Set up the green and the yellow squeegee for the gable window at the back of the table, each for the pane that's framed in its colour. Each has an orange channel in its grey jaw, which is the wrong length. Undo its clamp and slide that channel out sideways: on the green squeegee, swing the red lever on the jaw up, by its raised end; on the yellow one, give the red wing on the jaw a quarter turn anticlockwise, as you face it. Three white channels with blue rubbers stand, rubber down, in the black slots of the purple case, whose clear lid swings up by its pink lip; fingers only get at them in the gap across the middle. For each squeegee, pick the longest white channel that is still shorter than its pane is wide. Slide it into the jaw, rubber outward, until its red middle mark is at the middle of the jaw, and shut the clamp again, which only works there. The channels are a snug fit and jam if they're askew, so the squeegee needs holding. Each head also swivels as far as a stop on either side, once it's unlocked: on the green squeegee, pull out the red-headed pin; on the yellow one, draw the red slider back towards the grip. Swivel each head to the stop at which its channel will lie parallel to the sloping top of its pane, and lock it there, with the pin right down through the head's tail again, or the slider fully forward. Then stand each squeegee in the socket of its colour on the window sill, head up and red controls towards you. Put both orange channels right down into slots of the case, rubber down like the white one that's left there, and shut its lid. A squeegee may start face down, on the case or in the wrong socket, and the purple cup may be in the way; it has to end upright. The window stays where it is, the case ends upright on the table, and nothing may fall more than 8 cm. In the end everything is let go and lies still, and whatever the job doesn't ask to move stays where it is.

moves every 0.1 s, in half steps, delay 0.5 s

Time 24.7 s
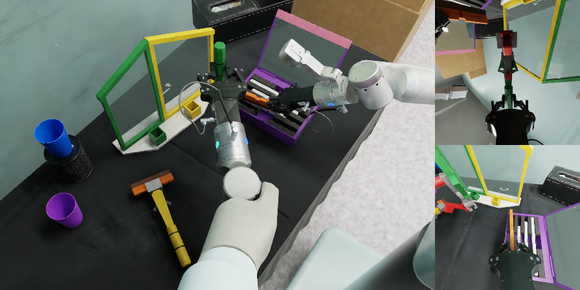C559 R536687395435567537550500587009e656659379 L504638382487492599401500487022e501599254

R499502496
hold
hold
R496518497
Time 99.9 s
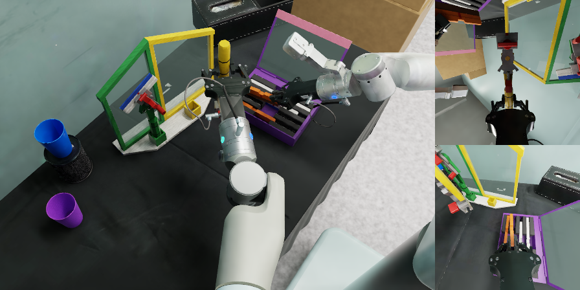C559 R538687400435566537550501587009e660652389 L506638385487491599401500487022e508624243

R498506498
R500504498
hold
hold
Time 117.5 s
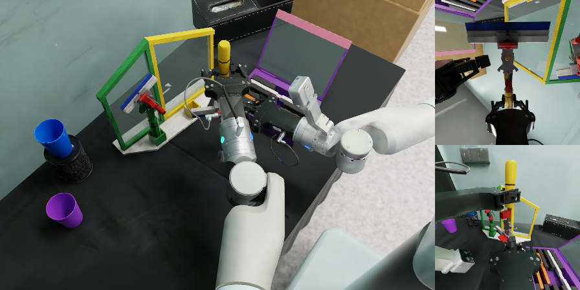C559 R515666378419507559558498581000e642663373 L506638385487491599401500486022e508624243

R491518505
R496522501
R494522499
R492526497e497504479
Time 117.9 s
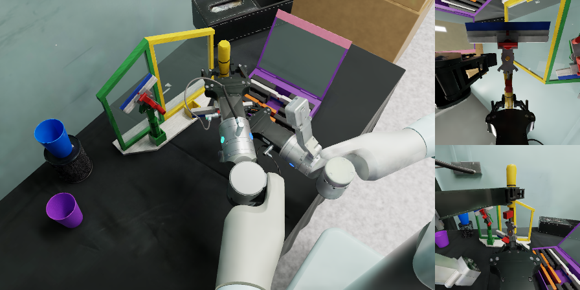C559 R510667378425498567567501575000e635667364 L506638385487491599401500486022e508624243

R492524497e497504479
R490520497
R484510498
R486500498
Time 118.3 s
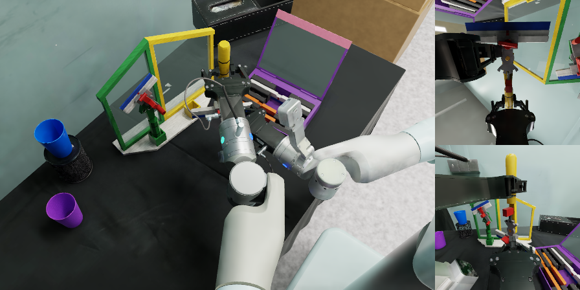C559 R509671379426498567567502574000e634667361 L506638385487491599401500486022e508624243

R490496500
R511496494
R530496486
R535486485500486498500
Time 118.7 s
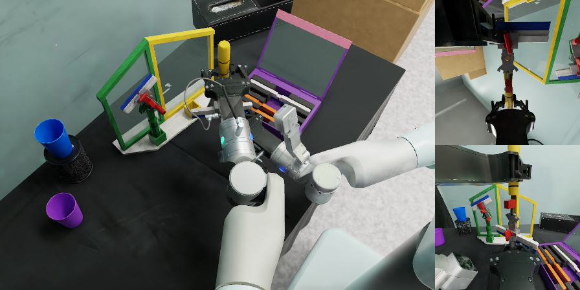C559 R508676378426499567567501574000e633668358 L506638385486491599401500486022e508624243

R528478486501474494500
R523464493501468494500
R519462493501466494500
R512458502501466496500
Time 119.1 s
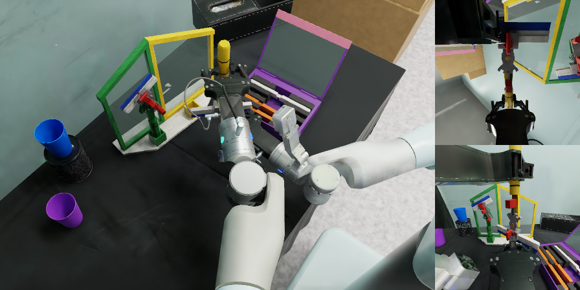C559 R510674377426498567567502574000e635667360 L506638385487491599401500487022e508624243

R505460507501466496500
R500458512503466496500
R498458514503464496500
R495458518503464496500
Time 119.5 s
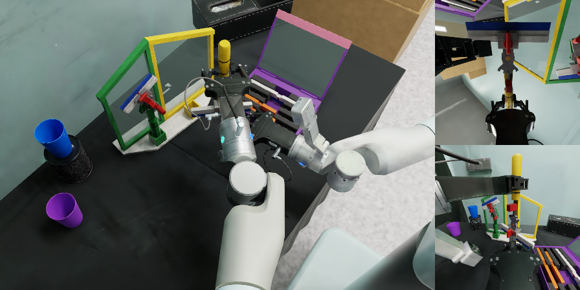C559 R514669373413502549549500587000e646665369 L506638385487491599401500487022e508624243

R493458521503466496500e519460549
R491462519502472498500e511468536
R493468519502478498500
R496484514502488498500
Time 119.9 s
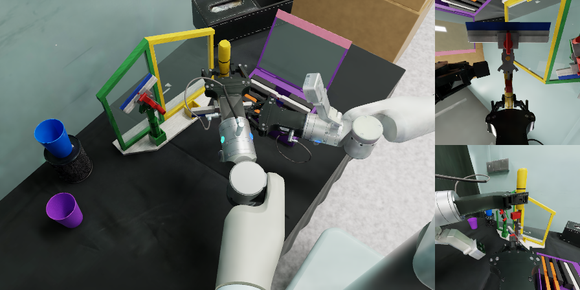C559 R514663373403506524524500597000e654658382 L506638385487491599401500487022e508624243

R498492512
hold
hold
R485500504
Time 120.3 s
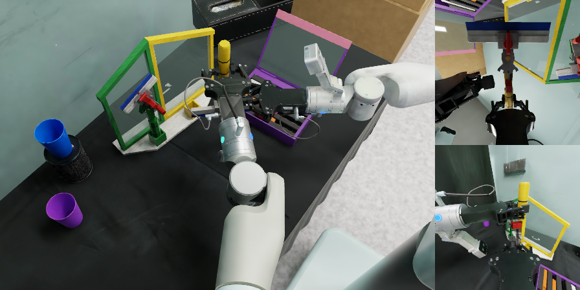C559 R513657375400509501501500600000e657651390 L506638385487491599401500486022e508624243

R471502506498500502500
R465500503
R467498501
R480490499
R490486499
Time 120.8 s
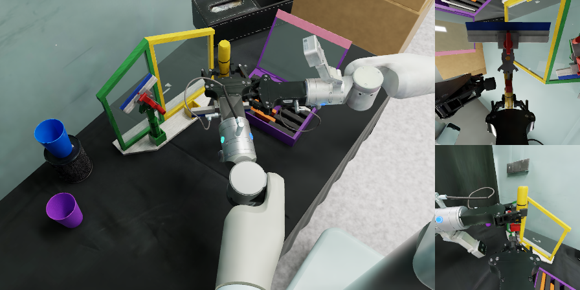C559 R512656376400509501501499600000e656650392 L506638385487491599401500486022e508624243

R496480499
R498474500
R498478500
R498488502
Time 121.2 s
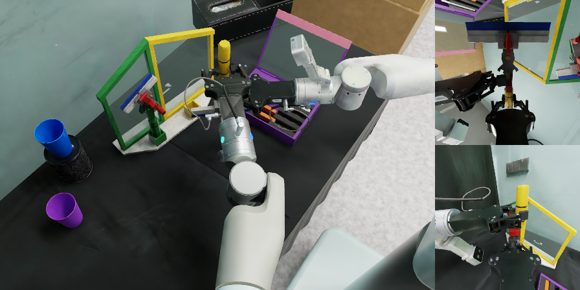C559 R507656377400509501501500600000e652651391 L506638385487491599401500486022e508624243

R514494502
R530496502
R534502503
R532512503500498498500
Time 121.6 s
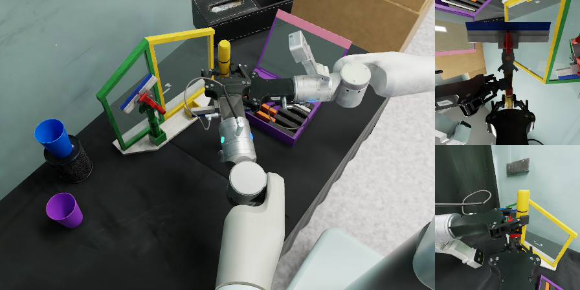C559 R506654377400509500500500600000e652651392 L506638385487491599401500486022e508624243

R525524510501494492500
R518530517500492488500
R514544528501490480500
R513550534502486474500
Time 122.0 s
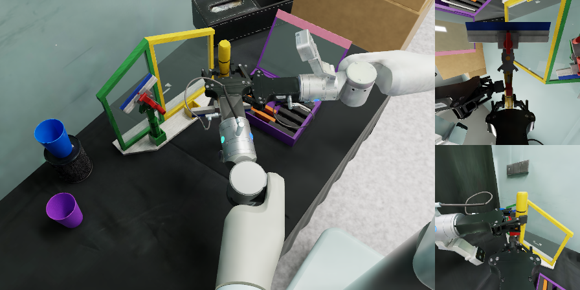C559 R510653377400508500500500600000e655650392 L506638385487491599401500487022e508624243

R509546536503488478500
R503536531502492484500
R494536515501494490500
R485532506
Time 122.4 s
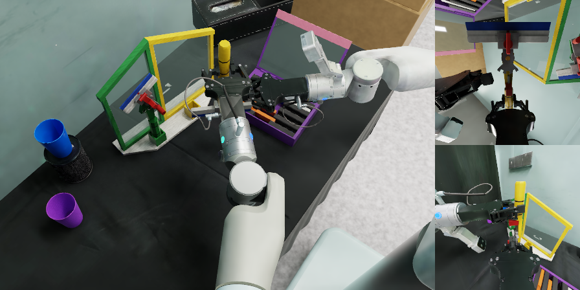C559 R515660378402518493493501600000e659647395 L506638385487491599401500487022e508624243

R478526497
R477522494
R478522497
R480524497
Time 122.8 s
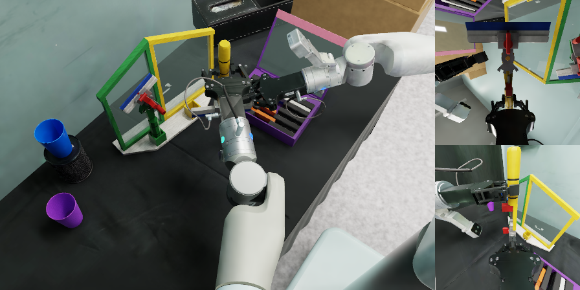C559 R516669384406530487486501599000e658644397 L506638385487491599401500487022e508624243

R488516498
R494508499
R514486500
R532468503500500502500
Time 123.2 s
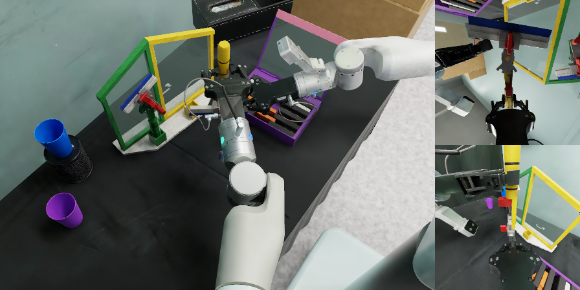C559 R512674383406530487486500599000e655646397 L506638385486492599401499486022e508624243

R526450502498504516500
R513448496496508528500
R504452484495508534500
R500452484494508538500
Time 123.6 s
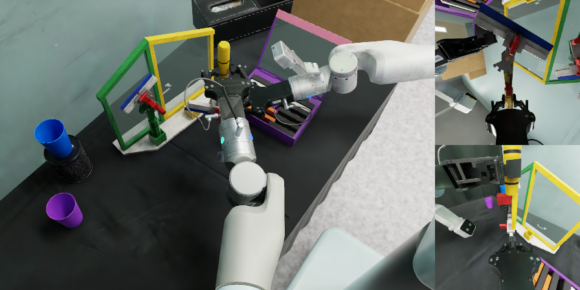C559 R511675383406530486486501599000e654646396 L506638385486491599401500486022e508624243

R497450481492508537500
R496454483492508537500
R494452485492510537500
R494454485492510537500
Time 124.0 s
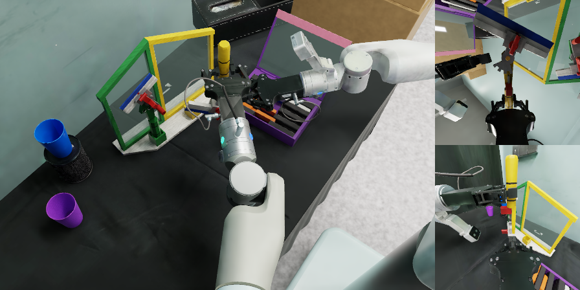C559 R515664383401513490490500600000e659647395 L506638385487491599401500486022e508624243

R496458485493508533500
R496468489494506527500
R497484495498504514500
R496498499e496512485
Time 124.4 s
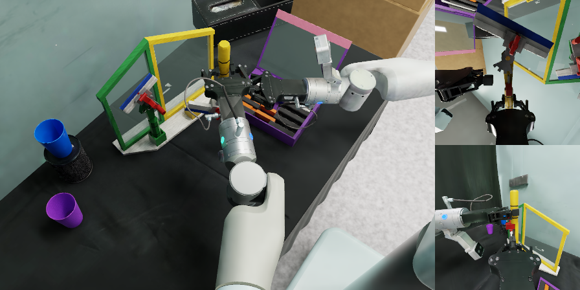C559 R514653379401484496496503600000e658652389 L506638385487491599401500486022e508624243

R500500500e500508490
hold
hold
hold
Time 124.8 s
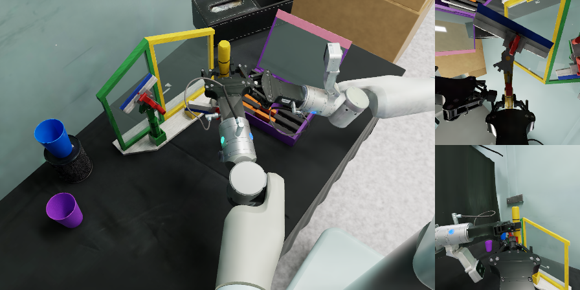C559 R513646377406466501499505600000e655657383 L506638385487491599401500486022e508624243

hold
R486496496
R473494492
R470490496
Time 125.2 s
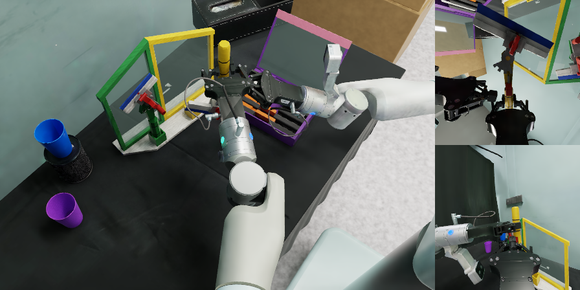C559 R513646377406466502500505600000e653658382 L506638385487491599401500486022e508624243

R474490498
R486502502
R494514501
R498520500
R498522500
R500516500
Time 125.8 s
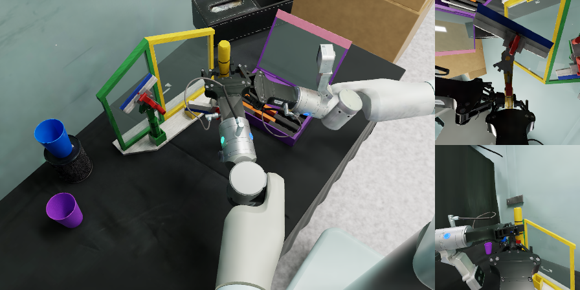C559 R508644376406466501500505600000e650659381 L506638385487491599401500486022e508624243

R500510500
R506508499
R512510500
R518510501
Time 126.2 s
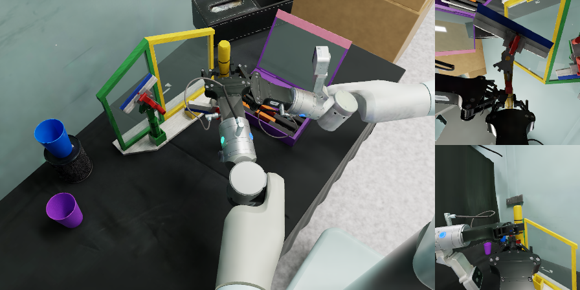C559 R507647376406465502500505600000e649660381 L506638385487491599401500486022e508624243

R518504501
R516500500
R516502502
R512502504
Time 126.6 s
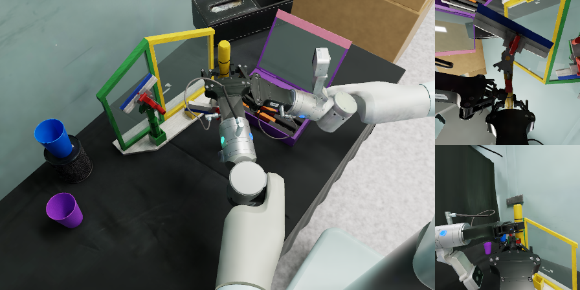C559 R508647376406465501500505600000e649660380 L506638385487491599401500486022e508624243

R506500503
hold
hold
hold
